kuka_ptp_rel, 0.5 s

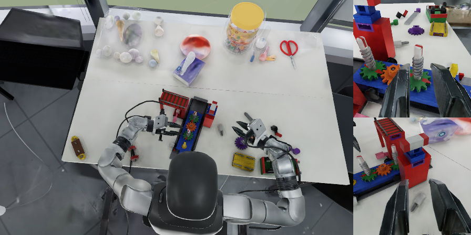R joints -7 -72 -10 -18 61 28 39, 299 -173 160, 61 69 -38, 75 -66 0, 22. L joints -43 50 -44 20 -49 -13 -63, 284 39 93, 3 -98 -21, -100 -2 -3, 21. Camera -41 37 993, 39 2 -92, 9 -100 2

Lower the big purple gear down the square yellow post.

R: PTP_REL {A1 17.17, A2 6.83, A3 -7.33, A4 -11.67, A5 0.16, A6 1.20, A7 -17.63}
R: GRIP(38.3)
L: PTP_REL {A1 9.90, A2 18.20, A3 4.87, A4 -22.55, A5 -8.23, A6 9.83, A7 18.75}
L: GRIP(22.4)
